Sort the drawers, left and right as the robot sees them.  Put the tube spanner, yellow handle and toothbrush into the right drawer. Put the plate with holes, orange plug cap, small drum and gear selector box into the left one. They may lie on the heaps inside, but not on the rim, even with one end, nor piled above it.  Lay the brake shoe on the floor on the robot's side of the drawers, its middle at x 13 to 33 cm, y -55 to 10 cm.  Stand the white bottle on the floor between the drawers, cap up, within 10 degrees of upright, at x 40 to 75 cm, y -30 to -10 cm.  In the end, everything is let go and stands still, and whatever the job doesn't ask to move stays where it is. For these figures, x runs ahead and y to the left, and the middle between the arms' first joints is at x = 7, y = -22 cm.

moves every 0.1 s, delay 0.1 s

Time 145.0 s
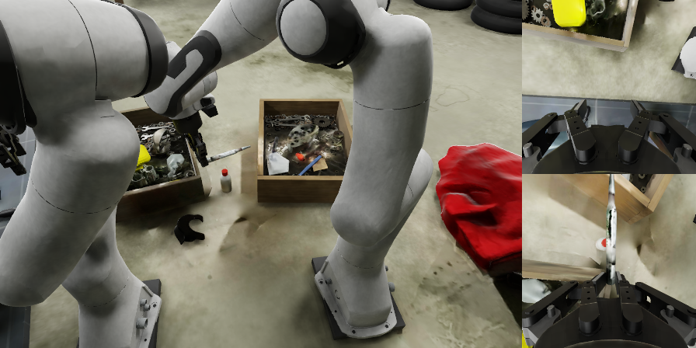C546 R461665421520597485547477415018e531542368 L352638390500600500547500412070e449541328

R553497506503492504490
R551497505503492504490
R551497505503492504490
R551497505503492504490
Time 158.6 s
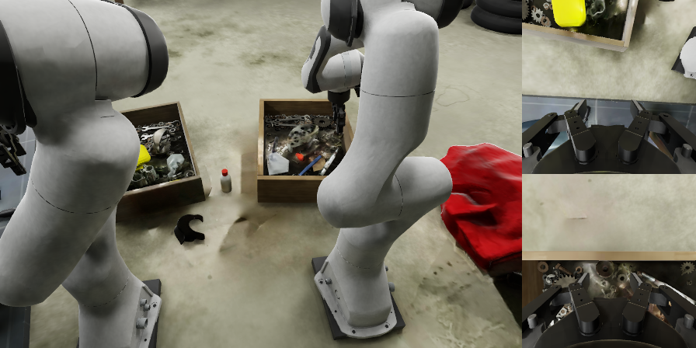C546 R573678480515599499497500400065e554546387 L352638390500600500547500412070e449541328

R505521508
R504521508
R504520508
R504520508
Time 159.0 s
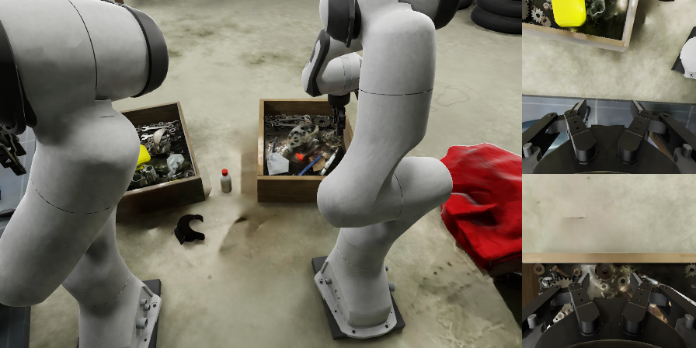C546 R574681480515599499497500400065e554547389 L352638390500600500547500412070e449541328

R504520508
R504520508
R504521508
R505521508
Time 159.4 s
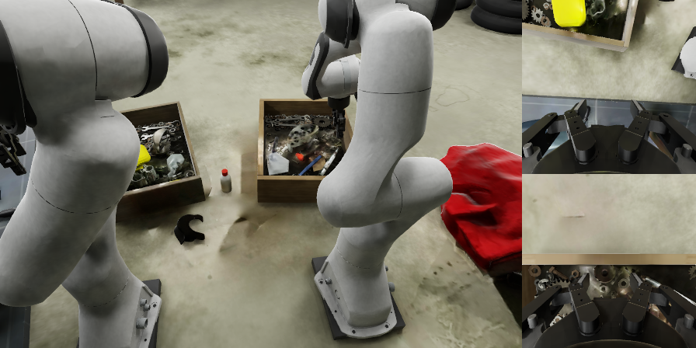C546 R574684480515599499497500400065e554548390 L352638390500600500547500412070e449541328

R504518509
R504515509
R503512509
R503511509
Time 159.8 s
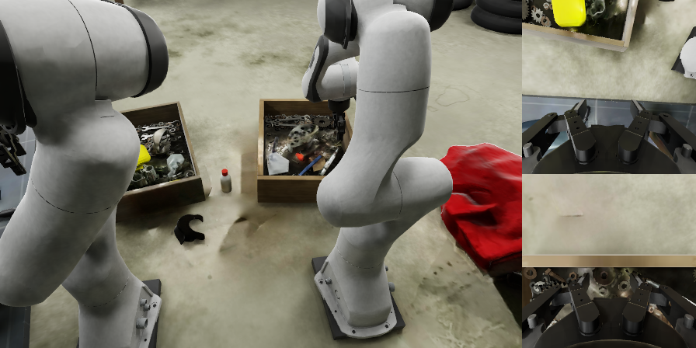C546 R575686480515599499497499400065e554549392 L352638390500600500547500412070e449541328

R502510509
R502510508
R502508507
R502505507
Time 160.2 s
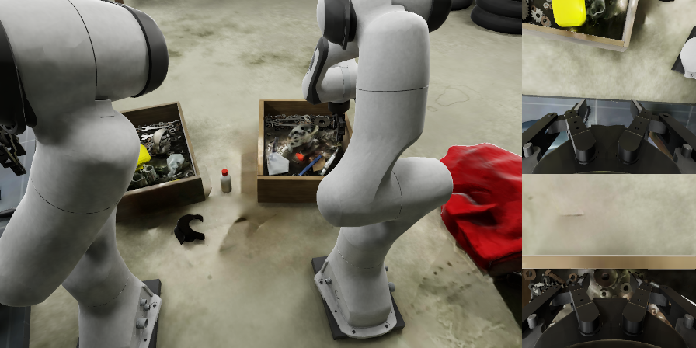C546 R575688481515599500498500400065e553550393 L352638390500600500547500412070e449541328

R501501505
R500498503
R500497501
R499497499
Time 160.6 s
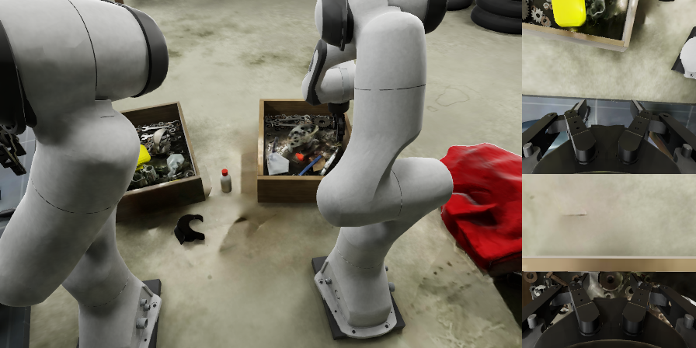C546 R575689483516599500498501400065e553551395 L352638390500600500547500412070e449541328

R499498497
R499498497
R500498497
R500498497
R500498497
R500498497
R500498497
R500498497
R499498498
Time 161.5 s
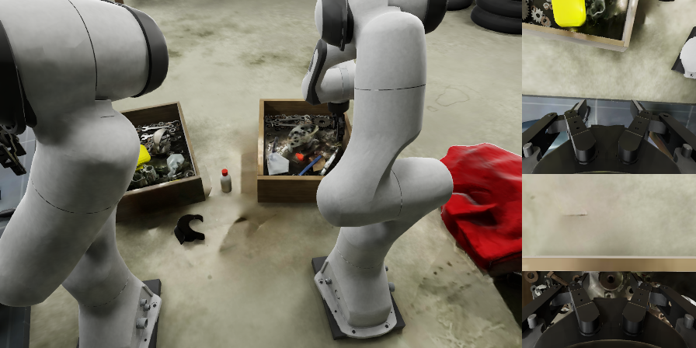C546 R575689482516599500498500400065e553551395 L352638390500600500547500412070e449541328

R499498498
R499498498
R499498498
R500498498
R500499498
R500500498
R500500498
hold
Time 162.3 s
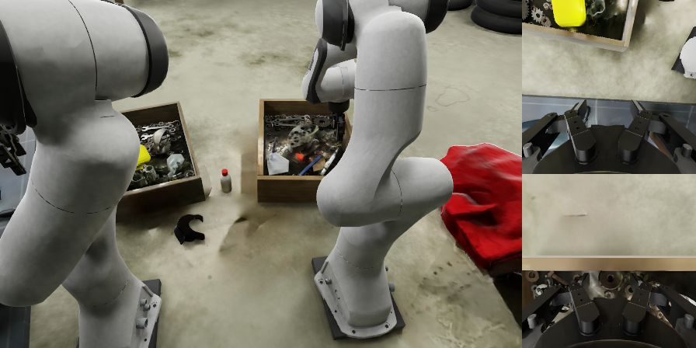C546 R575688482516599500498500400065e553551394 L352638390500600500547500412070e449541328

hold
hold
hold
hold
R500500501500500499460
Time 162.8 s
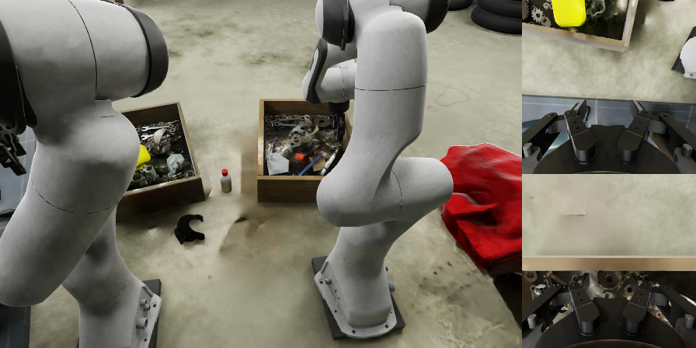C546 R575688482515599500498500400065e553551394 L352638390500600500547500412070e449541328

R500501501500500499460
R500501501500500499460
R500501501500500499460
R500501500500500499463
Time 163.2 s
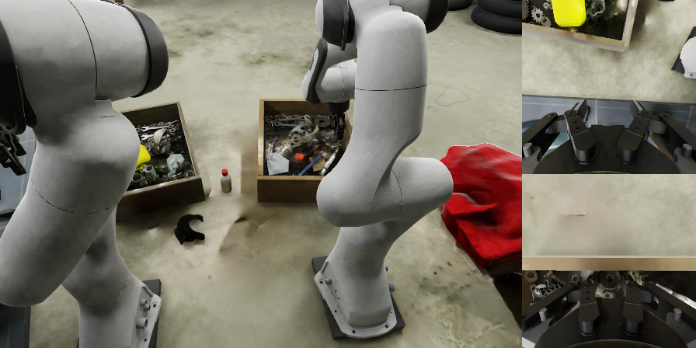C546 R575688482515599500498500400037e553551394 L352638390500600500547500412070e449541328

R500501501500500499463
R500501501500500499463
hold
hold
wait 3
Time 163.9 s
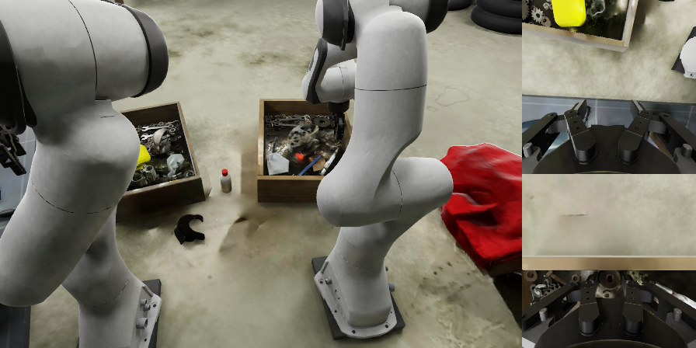C546 R575688482515599500498500400037e553551394 L352638390500600500547500412070e449541328

hold
R503501500
R503501500
R503501500
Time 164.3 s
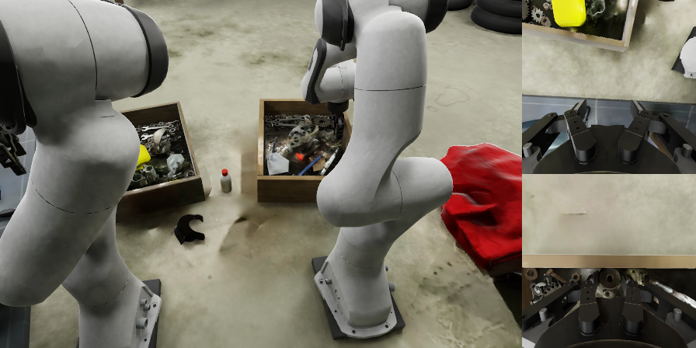C546 R575688482516599500498500400037e553551394 L352638390500600500547500412070e449541328

hold
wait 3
R498495501
R496489501
R494483501
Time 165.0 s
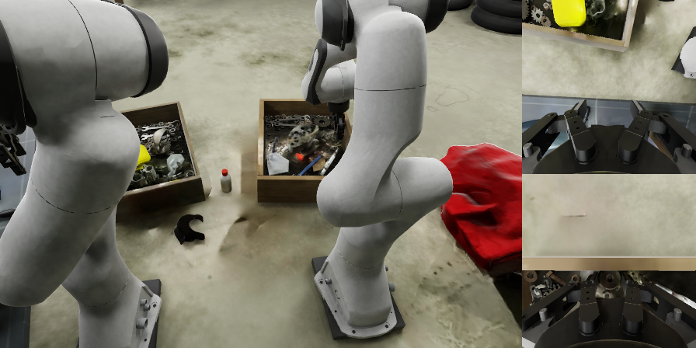C546 R575688482516599500498500400037e553550394 L352638390500600500547500412070e449541328

R493477501500498500490
R487463500500494500490
R481451498500490501490
R466445491500485501490
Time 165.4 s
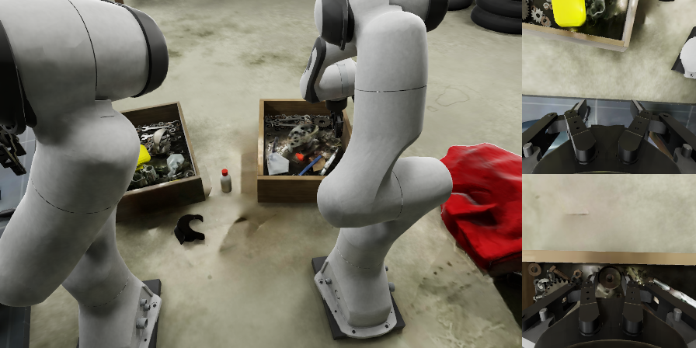C546 R573684482518598500501500400037e552548391 L352638390500600500547500412070e449541328

R454444484500480502490
R447456477499479502490
R447469471499480502490
R451480469499481502490
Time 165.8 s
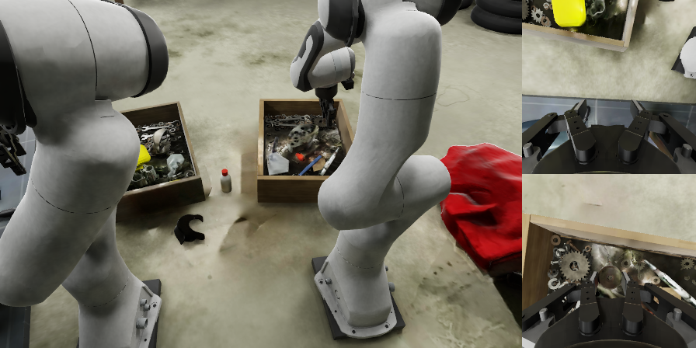C546 R558671481518598504519500402037e552543382 L352638390500600500547500412070e449541328

R455488470499483502490
R458491471499484502490
R458491473500484501490
R458491475500484501490
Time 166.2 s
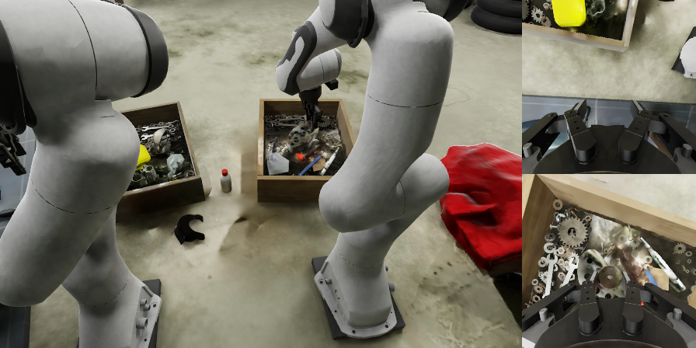C546 R545670473517598504533499406037e550540376 L352638390500600500547500412070e449541328

R456490475501484502490
R456490476501484502490
R456490476501484502490
R457490476501484502490
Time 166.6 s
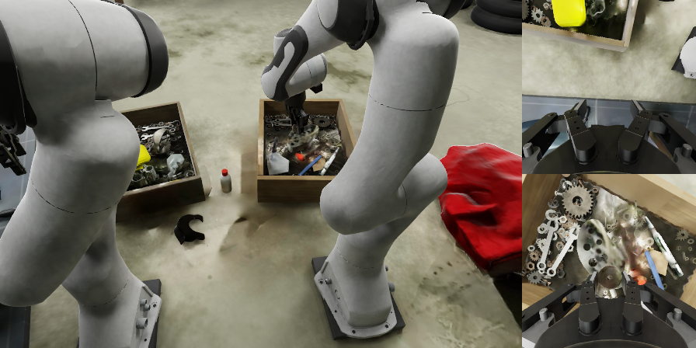C546 R531670467516599506545498411037e549539373 L352638390500600500547500412070e449541328

R458490476501484502490
R458490477501484502490
R458490477501484502490
R458490477501484502490
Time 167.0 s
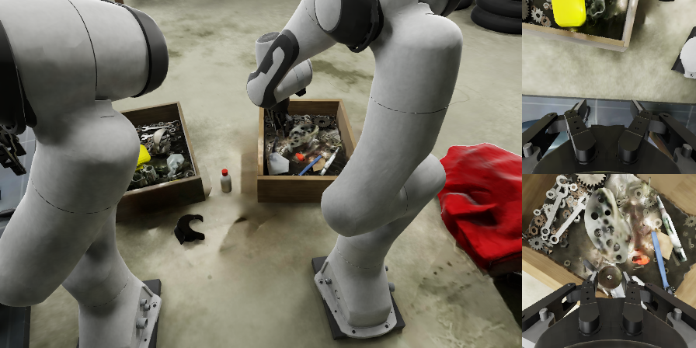C546 R517670461515599508557498418037e546539371 L352638390500600500547500412070e449541328

R458490477501484502490
R458490477501484501490
R459490478501484501490
R459490478501484501490
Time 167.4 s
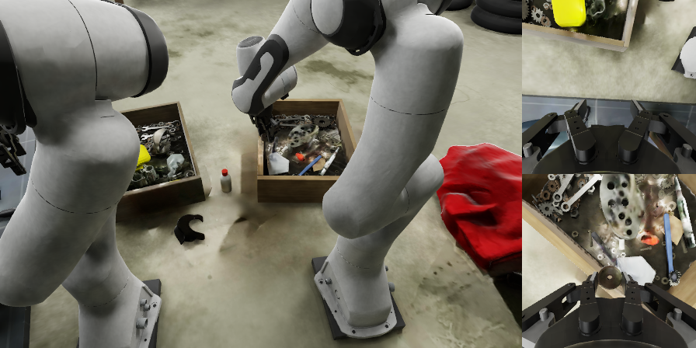C546 R503670455513599510568498426037e544539369 L352638390500600500547500412070e449541328

R458490479501484501490
R458490480501485502490
R457489482501485502490
R457490483501484501490
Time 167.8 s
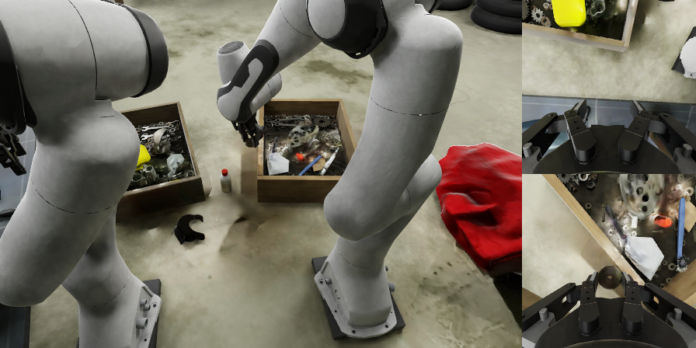C546 R490670448511599511577498436037e542539367 L352638390500600500547500412070e449541328

R456490485501484501490
R454491485501484501490
R453492486500484501490
R453494487500485500490
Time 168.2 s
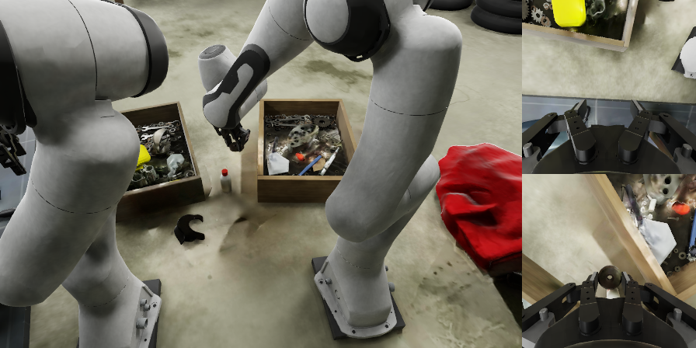C546 R477669442509599514585500447037e539539366 L352638390500600500547500412070e449541328

R452497488500485500490
R452499488499485500490
R451500488499485499490
R451499488499484499490
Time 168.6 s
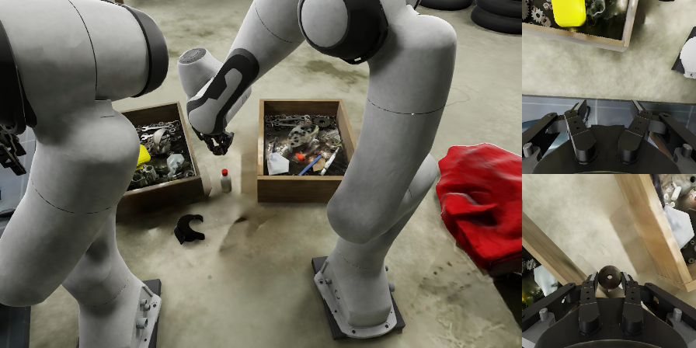C546 R464668436506599515591501459037e536540366 L352638390500600500547500412070e449541328

R450499488499484499490
R450498487499485499490
R450498487499485499490
R450498487499485499490
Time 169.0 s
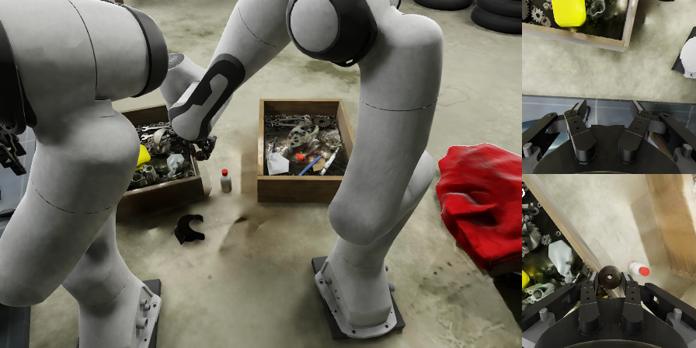C546 R450668430504599516596501471037e531542368 L352638390500600500547500412070e449541328

R450498487499485499490
R449498487499484499490
R449498487499484499490
R449498487499485499490
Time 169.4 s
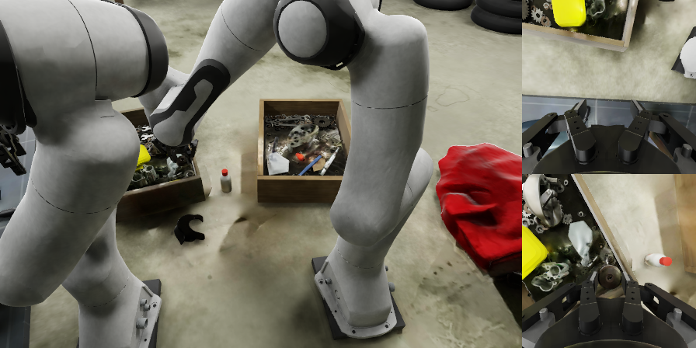C546 R437668424502599517599501485037e526545369 L352638390500600500547500412070e449541328

R448498487499485499490
R448498487499485499490
R447498487499485499490
R447500487499484499490
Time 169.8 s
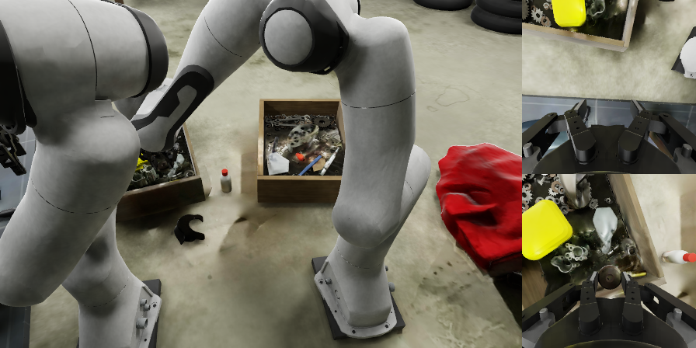C546 R424668419500599517600500498037e519549371 L352638390500600500547500412070e449541328

R447502486499483500490
R448504486499482500490
R453512487498482500490
R459517488498483499490
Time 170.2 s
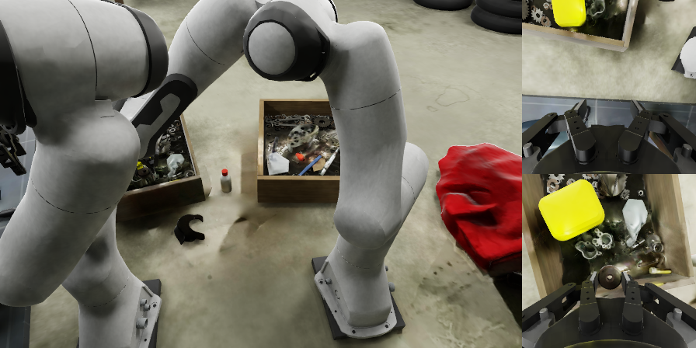C546 R410670413498599517599500514037e513554373 L352638390500600500547500412070e449541328

R465520491499484499490
R470518494499486499490
R477516497499489500490
R483512500499492501490
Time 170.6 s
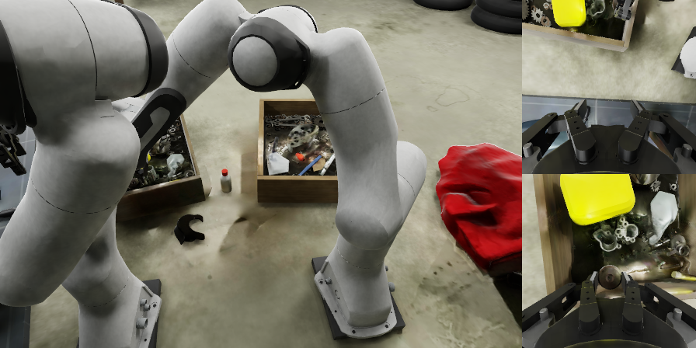C546 R404678409498599516596498526037e507559375 L352638390500600500547500412070e449541328

R487509502499493502490
R489506503499494502490
R489502503499495502490
R490501503499496502490
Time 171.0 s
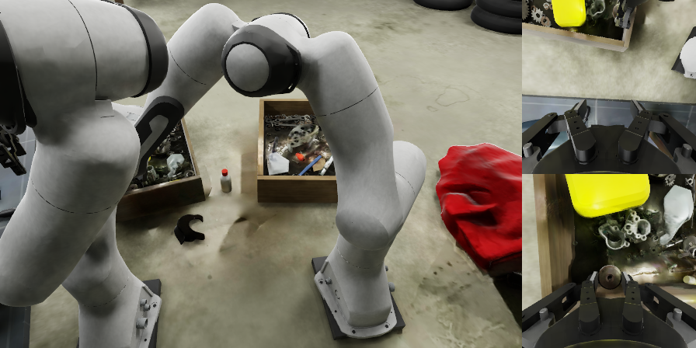C546 R403682408497599515595498530037e505562376 L352638390500600500547500412070e449541328

R490501504499497502490
R490502504499497502490
R490503504499497502490
R490501504500497502490
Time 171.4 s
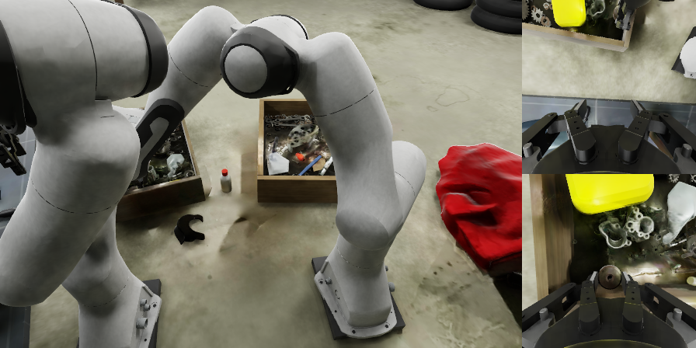C546 R403684408497599515595498530037e505563376 L352638390500600500547500412070e449541328

R490499504500497502490
R490499504500498502490
R491499504
R491499504
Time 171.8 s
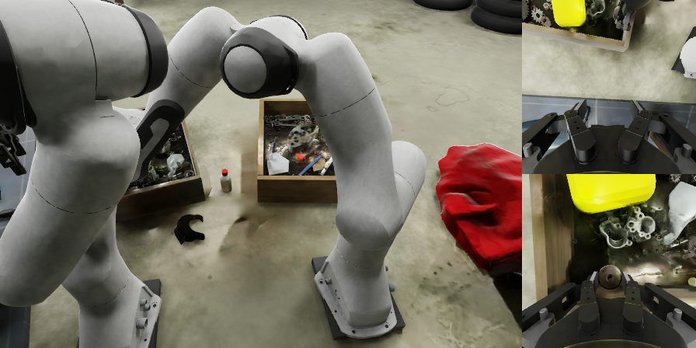C546 R403684408497599516595498531037e504563376 L352638390500600500547500412070e449541328

R491499504
R492499504
R493499504
R496499503
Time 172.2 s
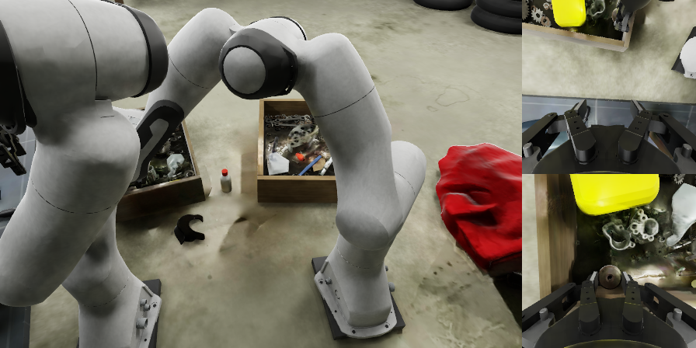C546 R401684409496599516595499532037e504564377 L352638390500600500547500412070e449541328

R498499502
hold
hold
R502499499
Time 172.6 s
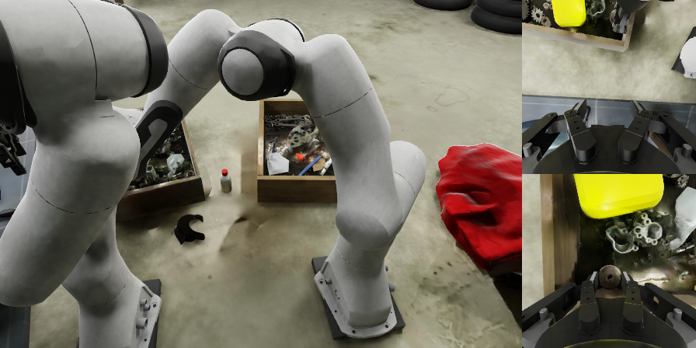C546 R400684409495599516595500532037e503564377 L352638390500600500547500412070e449541328

R502499499
R502499499
R502499499
R502499499
R502499499
R502499499
R502499499
R502499499
R502499499
R502499499
R502499498
R502499498
R502499498
R502499498
R502499499
R502499499
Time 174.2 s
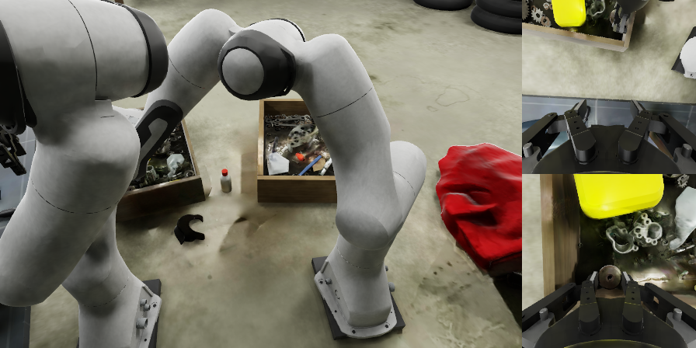C546 R400684409495599515595500532037e504564377 L352638390500600500547500412070e449541328

R502499500
R502499500
R502499500499500500517
R502499500499500500517
R502499500500500500517
R502499500500500500511
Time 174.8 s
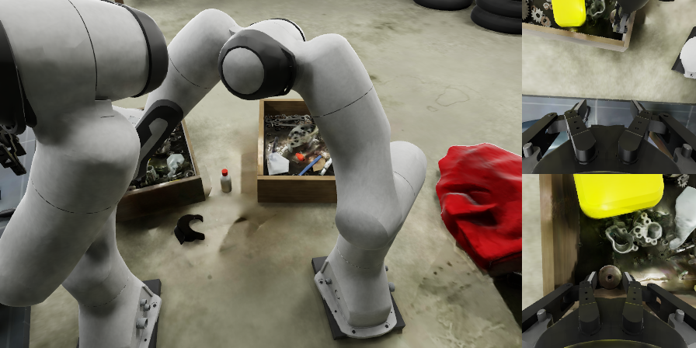C546 R400684409495599515595500532054e504564377 L352638390500600500547500412070e449541328

hold
hold
hold
hold
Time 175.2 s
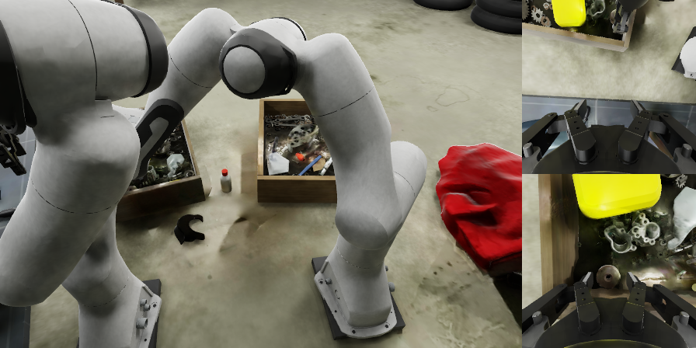C546 R401684409495599515595500533054e504563377 L352638390500600500547500412070e449541328

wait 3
R501490499
R504480498
R518477503498500499531
R533477508496500498531
R542481512496500498530
